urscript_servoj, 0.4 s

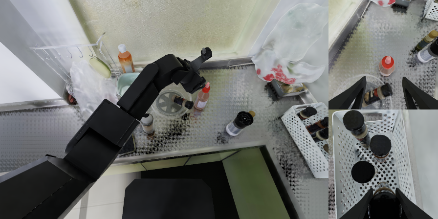R joints 25 68 -1 -63 -65 26 23, 381 -644 126, 52 1 -86, 2 -100 0, 35. L joints 32 0 -35 76 25 -28 -59, 589 -105 204, 31 -64 -70, -90 -44 1, 56. Torso joints 0. Base. Camera 218 25 639, 49 0 -87, 0 -100 0
servoj([0.4416, 1.1862, -0.0179, -1.1032, -1.1273, 0.4508, 0.4097]) # right
rq_move(165) # right
servoj([0.5546, 0.0028, -0.6133, 1.3218, 0.4344, -0.4922, -1.0221]) # left
rq_move(113) # left
set_torso([0.000])
set_base([0.000, 0.000, 0.0000])

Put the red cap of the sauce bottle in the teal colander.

servoj([0.3798, 1.1484, 0.0279, -1.0456, -1.0889, 0.4593, 0.3990]) # right
rq_move(255) # right
servoj([0.5793, 0.0062, -0.6676, 1.2732, 0.4366, -0.4686, -0.9715]) # left
set_base([0.000, 0.000, 0.0003])
